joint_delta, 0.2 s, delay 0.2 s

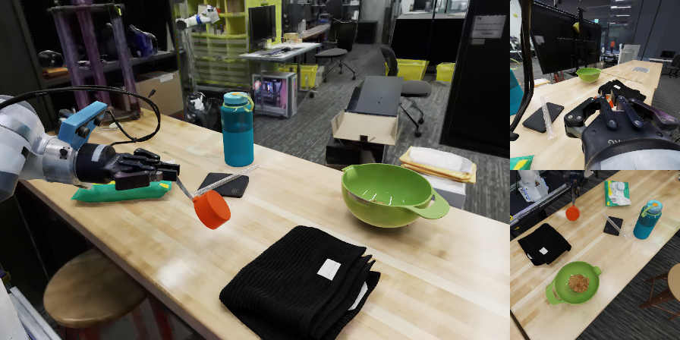R joints 145 39 -90 -163 -52 125 -36, 363 33 166, 59 -80 -15, -80 -59 2, 21. Camera -8 -452 473, 70 54 -46, 60 -80 -3

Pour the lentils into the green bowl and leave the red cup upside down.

R388484628544534509547479
